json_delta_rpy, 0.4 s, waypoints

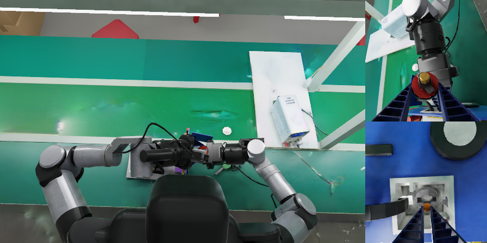R 352 -43 158, 5 93 -36, -100 5 0, 11. L 327 -88 302, 26 -73 -63, -90 6 -44, 41. Camera 30 -11 1227, 41 0 -91, 3 -100 1

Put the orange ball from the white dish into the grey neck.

{"right": {"position": {"x": 0.0, "y": 8.4, "z": -2.8}, "rotation": {"roll": 0.1, "pitch": 0.1, "yaw": 0.0}, "grip": 0.00}, "left": {"position": {"x": 0.0, "y": 0.1, "z": 0.0}, "grip": 0.00}}
